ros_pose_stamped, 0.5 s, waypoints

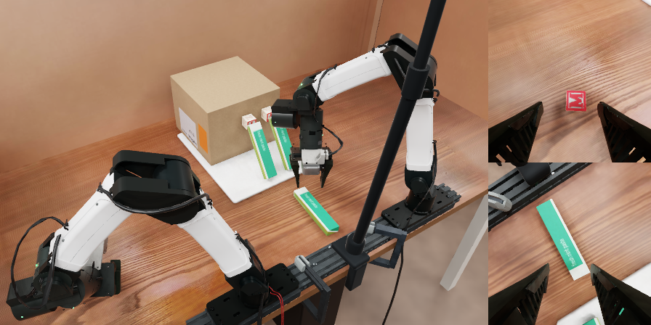R 187 -40 68, -37 21 -91, 54 84 -2, 60. L 207 514 53, 62 -32 -72, -47 -88 -1, 68. Camera -428 527 844, 65 -39 -65, -52 -86 -1
right_pose: {position: {x: 0.1875, y: -0.0403, z: 0.0684}, orientation: {x: -0.275, y: -0.937, z: -0.049, w: 0.211}}
right_gripper: {position: 0.0599}
left_pose: {position: {x: 0.2074, y: 0.5135, z: 0.0525}, orientation: {x: 0.898, y: -0.226, z: 0.367, w: 0.087}}
left_gripper: {position: 0.0678}

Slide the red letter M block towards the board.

right_pose: {position: {x: 0.1875, y: -0.0403, z: 0.0684}, orientation: {x: -0.275, y: -0.936, z: -0.049, w: 0.211}}
left_pose: {position: {x: 0.2126, y: 0.5012, z: 0.0299}, orientation: {x: 0.897, y: -0.220, z: 0.369, w: 0.100}}
